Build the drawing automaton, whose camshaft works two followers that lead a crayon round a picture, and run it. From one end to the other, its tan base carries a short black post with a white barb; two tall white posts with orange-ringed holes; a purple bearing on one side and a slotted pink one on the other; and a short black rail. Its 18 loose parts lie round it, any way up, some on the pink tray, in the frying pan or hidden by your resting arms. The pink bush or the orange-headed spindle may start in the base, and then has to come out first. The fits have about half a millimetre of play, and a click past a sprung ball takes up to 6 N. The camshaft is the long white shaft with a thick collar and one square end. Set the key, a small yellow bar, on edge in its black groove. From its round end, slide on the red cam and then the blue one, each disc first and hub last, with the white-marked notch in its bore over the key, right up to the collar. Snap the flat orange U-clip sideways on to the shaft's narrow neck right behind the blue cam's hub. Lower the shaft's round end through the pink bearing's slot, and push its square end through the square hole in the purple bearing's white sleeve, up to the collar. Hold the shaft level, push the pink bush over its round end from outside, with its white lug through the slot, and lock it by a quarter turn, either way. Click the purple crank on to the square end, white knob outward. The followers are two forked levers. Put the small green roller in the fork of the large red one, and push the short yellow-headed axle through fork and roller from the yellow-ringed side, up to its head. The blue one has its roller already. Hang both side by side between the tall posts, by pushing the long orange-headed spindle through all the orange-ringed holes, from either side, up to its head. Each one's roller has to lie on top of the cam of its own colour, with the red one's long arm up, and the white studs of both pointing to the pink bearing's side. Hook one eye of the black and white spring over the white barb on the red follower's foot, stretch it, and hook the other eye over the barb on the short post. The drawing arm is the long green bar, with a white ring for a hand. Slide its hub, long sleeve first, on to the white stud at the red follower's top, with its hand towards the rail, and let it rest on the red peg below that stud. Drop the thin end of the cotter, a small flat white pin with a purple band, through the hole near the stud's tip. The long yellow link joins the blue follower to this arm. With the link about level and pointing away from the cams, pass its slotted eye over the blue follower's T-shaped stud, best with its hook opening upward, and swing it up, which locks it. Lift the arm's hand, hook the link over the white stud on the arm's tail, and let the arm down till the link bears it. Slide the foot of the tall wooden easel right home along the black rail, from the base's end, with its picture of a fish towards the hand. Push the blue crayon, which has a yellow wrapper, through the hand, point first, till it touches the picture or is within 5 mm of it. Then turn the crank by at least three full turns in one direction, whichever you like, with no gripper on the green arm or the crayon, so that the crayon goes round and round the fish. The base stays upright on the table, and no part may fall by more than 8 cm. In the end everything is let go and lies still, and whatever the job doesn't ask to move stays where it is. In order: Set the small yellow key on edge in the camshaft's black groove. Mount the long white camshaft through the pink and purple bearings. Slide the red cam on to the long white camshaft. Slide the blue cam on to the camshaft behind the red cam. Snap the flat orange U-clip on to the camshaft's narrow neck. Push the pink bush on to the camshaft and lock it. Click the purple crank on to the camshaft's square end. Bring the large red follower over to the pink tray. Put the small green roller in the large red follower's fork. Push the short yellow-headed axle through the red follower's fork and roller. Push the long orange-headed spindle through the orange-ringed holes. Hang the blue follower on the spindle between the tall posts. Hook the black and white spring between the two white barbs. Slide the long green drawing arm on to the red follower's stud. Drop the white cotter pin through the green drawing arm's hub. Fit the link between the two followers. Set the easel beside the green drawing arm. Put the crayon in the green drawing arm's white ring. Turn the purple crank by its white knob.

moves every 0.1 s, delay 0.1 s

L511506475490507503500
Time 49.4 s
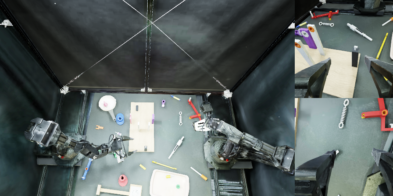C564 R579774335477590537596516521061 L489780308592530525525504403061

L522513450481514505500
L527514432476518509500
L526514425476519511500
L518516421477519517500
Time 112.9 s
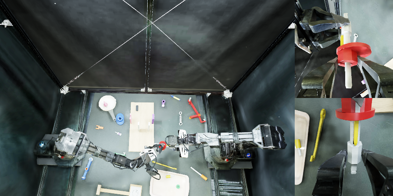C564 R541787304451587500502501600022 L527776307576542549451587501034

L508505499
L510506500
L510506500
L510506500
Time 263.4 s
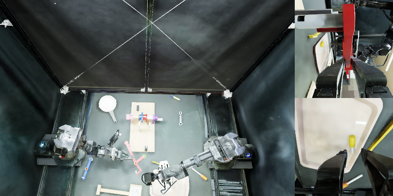C564 R534799264513599501490500600022 L487783289599500489500400500008

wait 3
R500514500500497501500
R502528500500495501500
R503533500500495501500
R504533500
R504525499
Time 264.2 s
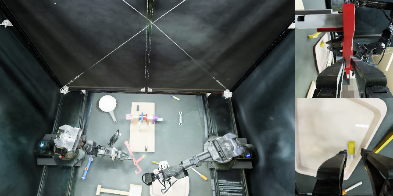C564 R534806265510599501488501599022 L487783289599500489500400500008

R504519499
R504513499
R504509499
R504508499
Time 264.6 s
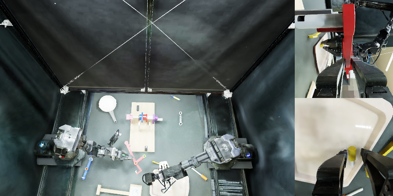C564 R534810265510599501488501599022 L487783289599500489500400500008

R504507499
R504507498
R504507498
R503505499
R501503499
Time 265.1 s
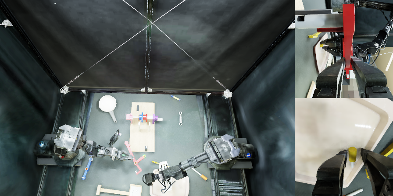C564 R535811265511599501487500599022 L487783289599500489500400500008

hold
hold
hold
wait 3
R500500500500500500478
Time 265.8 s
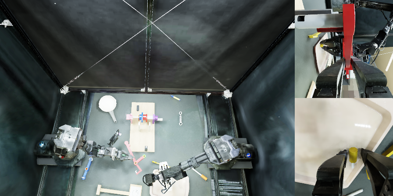C564 R535812265512599501486500599022 L487783289599500489500400500008

R500501501500500500478
R500489500500500500488
R499477501500501500488
R498466500500501500488
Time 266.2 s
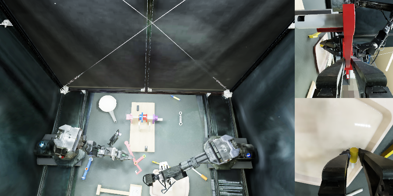C564 R536811265513599502486500599013 L487783289599500489500400500008

R494459499
R494470499499500503490
R494481499499501503490
R494489499499500503490
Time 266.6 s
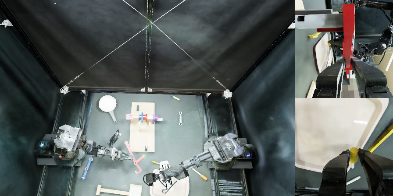C564 R536803265514599502485500599013 L487783289599500489500400500008

R494491499499501503490
R494490499499501503490
R495491498499501503490
R495493499
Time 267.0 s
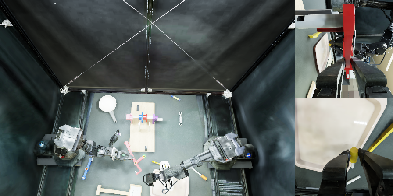C564 R536802265513599502485500599013 L487783289599500489500400500008

R497495499
R499498500
hold
hold
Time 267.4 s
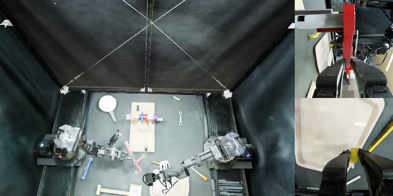C564 R535801265512599502486500599013 L487783289599500489500400500008

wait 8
R486490513496502517490
R471479525491503534490
R464469536491504545490
R465468542493504547490
R466467537495503547490
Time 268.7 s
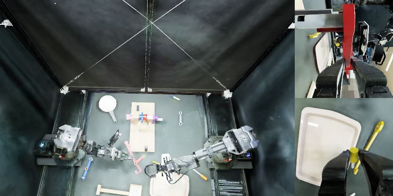C564 R525791273471595493489504599013 L487783289599500489500400500008

R466468534496502546490
R466470531497501544490
R466472528497501543490
R471472524497501541490
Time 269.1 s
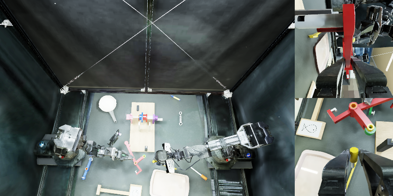C564 R512777283423563489489503599013 L487783289599500489500400500008

R476472520498500539490
R482482514498499530490
R485491509499499524490
R488505505499499513490
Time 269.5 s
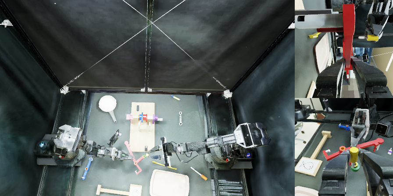C564 R503764289403521487487501599013 L487783289599500489500400500008

R488513502500500506490
R493516502
R496512502
R498510502
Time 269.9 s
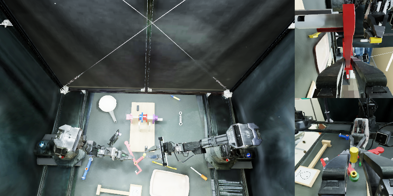C564 R500764289402511486486501599013 L487783289599500489500400500008

R498510502
R499510502
R499510502
R499507502
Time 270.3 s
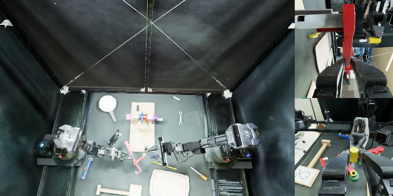C564 R499765290402512487486500599013 L487783289599500489500400500008

R500505500
R500502501
hold
hold
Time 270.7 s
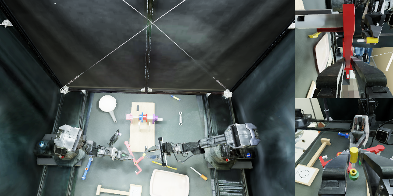C564 R499767290402512487487500599013 L487783289599500489500400500008

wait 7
R501504501
R501509502
R501508502501499500490
R502508501
R502507499
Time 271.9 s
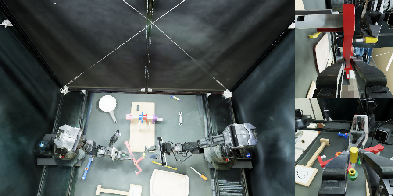C564 R499768290402511487487500599013 L487783289599500489500400500008

R503505498
R503505499
R503504498
R503505499
R502503498
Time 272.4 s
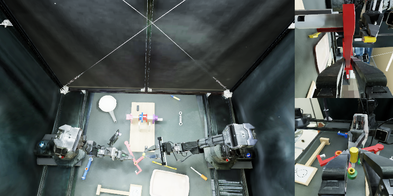C564 R499768291402512486486499599013 L487783289599500489500400500008

R501502499
hold
hold
hold
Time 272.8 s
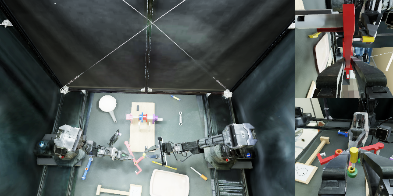C564 R499769290402512486486499599013 L487783289599500489500400500008

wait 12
R500500499500500501490
R500499499
R500500498
hold
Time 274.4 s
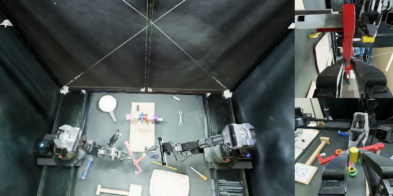C564 R499769290402512486486500599013 L487783289599500489500400500008

R500500498
R501501498
R501500498
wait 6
R500502500
R500503500
R500505501
R500507500
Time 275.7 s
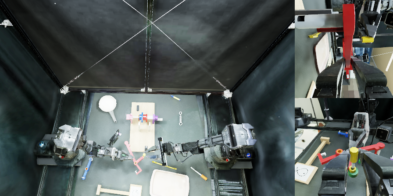C564 R500769290402511486486499599013 L487783289599500489500400500008

R500505500
R500503500
R500503501
R499502501
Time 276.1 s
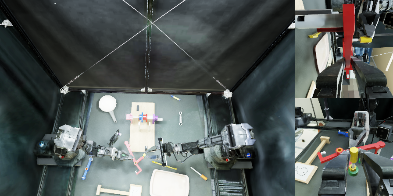C564 R500770290402511486486499599013 L487783289599500489500400500008

R500503501
R499502500
R500502501
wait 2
R500502501
R500504500
R500505499
R500506500
R501507500499500500490
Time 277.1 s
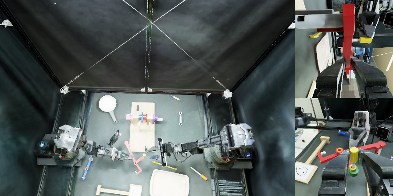C564 R499771290402511486486499599013 L487784289599500489500400500008

R501508501
R500504500
R501502501
hold
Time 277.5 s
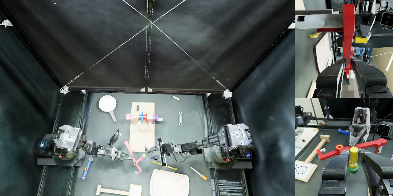C564 R499773290402511486486500599013 L487783289599500489500400500008

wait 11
R500503500
R500507500
R500511500
R500514500500501500490
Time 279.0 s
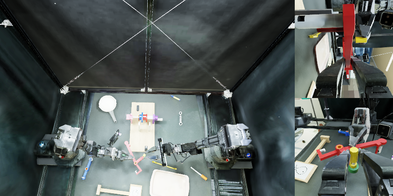C564 R500774290401510486486500599013 L487783289599500489500400500008

R500511500
R500508499
R500505499
R500504499
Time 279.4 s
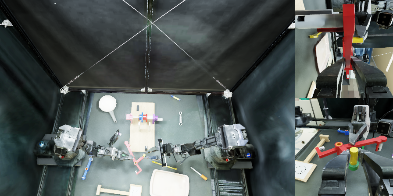C564 R500776290401509487487501599013 L487783289599500489500400500008

R500505498
R500504499
R500504499
R500504500
R500503500
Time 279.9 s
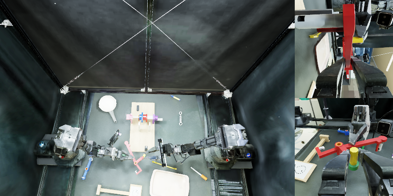C564 R500776290401509487487500599013 L487784289599500489500400500008

R500503499
R500503500
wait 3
R500500500500500500516
R500499500500500500516 L500500500
R508499501500500500513
R515492503 L500503500
R524486503 L501505500
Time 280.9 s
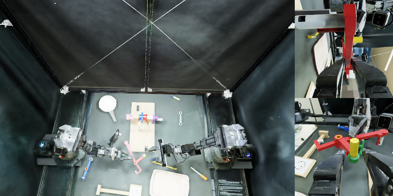C564 R501779290402513487487500599027 L487782289599498489498400501008

R529478505499500504500 L500504500
R529471500497499501500 L500504499
R526464495496498499500 L500503500
R522468484493496494500 L503498497501501505493
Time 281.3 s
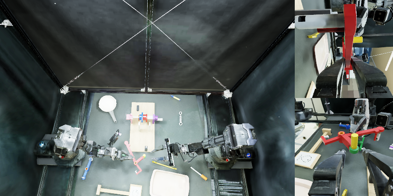C564 R511775290402514486486502599028 L487783289599499489499400500008

R520475476492495491500 L506492494501502508493
R520492463490493485500 L504482490503504512493
R520505456488492481500 L501476486505505515493
R522520450488493476500 L499476486507506518493
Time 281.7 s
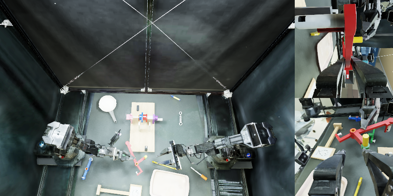C564 R519771281407528478482515597028 L488781287598512487512401498008

R523526446488494474500 L497479488508507520493
R529530446490496472500 L499484493510507521493
R534531448492497471500 L502486499513507522493
R542532454496501470500 L506490510517505524493
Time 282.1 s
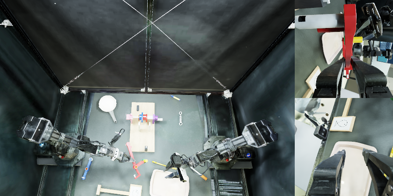C564 R530784264424556468486534593028 L487775283591538482535407487008

R547531458499503469500 L509492520519503525493
R554527465504507471500 L507488537521499526493
R560525471510509472500 L503483550523495527493
R564518483517511477500 L495476561524491525493
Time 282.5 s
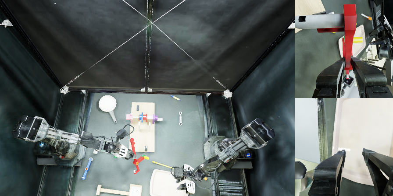C564 R549798251451583472508536593028 L489773291573567491561429466008

R568513492521515479500 L488472565523487524493
R568500506527521490500 L483470566520483522493
R566489516532524499500 L481469565519481521493
R555477519530523512500 L480472566519478521493
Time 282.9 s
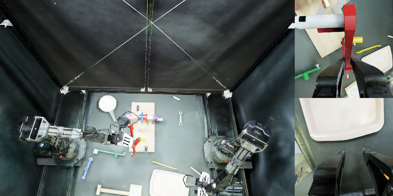C564 R574803250470595507536504593028 L484764312550584520583460461008

R543471521526520521500 L479475567519475521493
R531478515518514523500 L480479568520472520493
R525488510513510520500 L481481569521470520493
R517503503506506513500 L488487547514479513493
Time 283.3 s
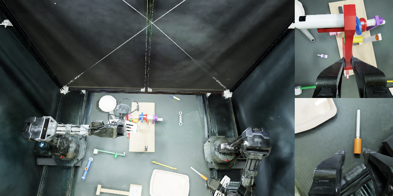C564 R590797258458580543558487580028 L477757334517585550598491482008

R513514499502503508500 L494491523507489505493
R508515497500501504500 L499494508503496500493
R506512497 L500495504502498499493
R502506499 L501495503
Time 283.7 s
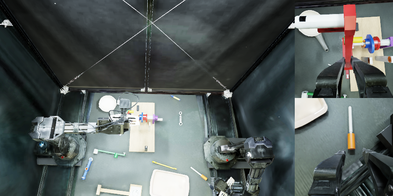C564 R595801258453574549562488578028 L474755342503582558600500494008

R500502499 L501495504
L501496503
L500499502
hold
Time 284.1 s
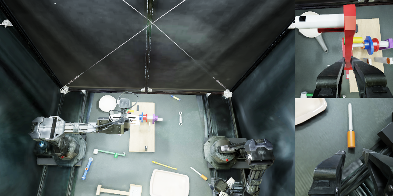C564 R596803258453574549562488578028 L475754343504581559600499495008

hold
hold
R492509506
R485520512
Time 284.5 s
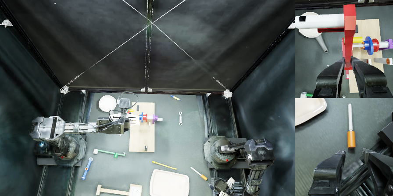C564 R595803258452574548562489578028 L475754343503581559600499495008

R483523514
R484520513
R489514510
R493510507
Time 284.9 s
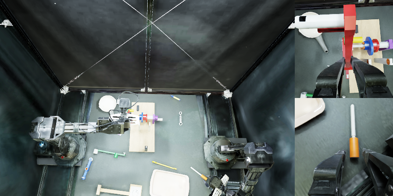C564 R591810262452574547562490578028 L475754343503581559600499495008

R496506505
R498503503
R498501503
R498501502
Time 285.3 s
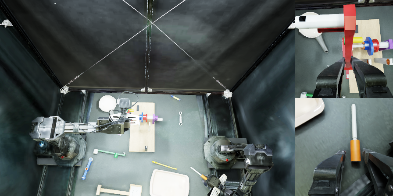C564 R590811263452574547561490578028 L475754343503581559600499495008

R499500503
R499500502
R499501502
hold
R500500502
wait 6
R500500500500500500472
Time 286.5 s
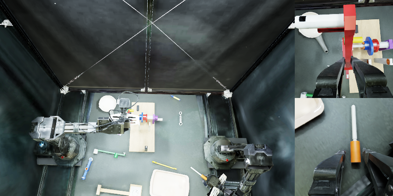C564 R589811263452574548562490578028 L475754343503581559600499495008

R500500500500500500472
R500488498500499500484
R501477497499499500485
R501468497499500500485
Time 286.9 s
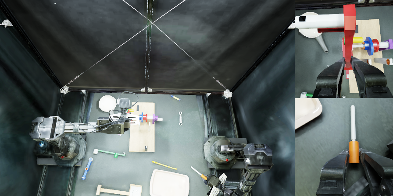C564 R590810264453573549562488577016 L475754343503581559600499495008

R501466496
R500476495
R500487493
R500494492
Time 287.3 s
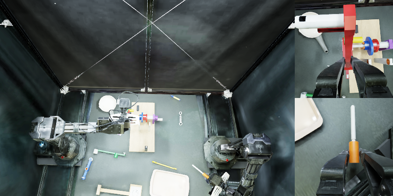C564 R590801266453573550563488577016 L475754343503581559600499495008

R500496492
R500496492
R500497492
R500497493
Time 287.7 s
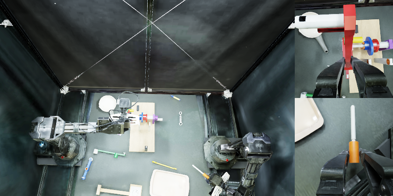C564 R590801265453573549563488577016 L475754343503581559600499495008

R500498496
R500499498
hold
hold
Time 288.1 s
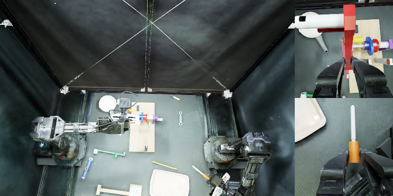C564 R590800264453574548563489577016 L475754343503581559600499495008

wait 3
R480485512502499501490
R461471525504499502490
R444468539509499504490
R439474547514498507490
R440481552521494507490
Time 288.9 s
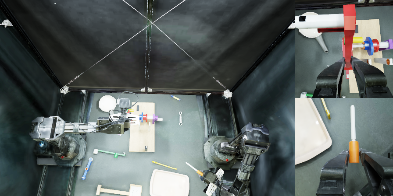C564 R576791271449570550559486579016 L475754343503581559600499495008

R441484554526492506490
R445483560530491503490
R449483563532491500490
R456483568536491496490
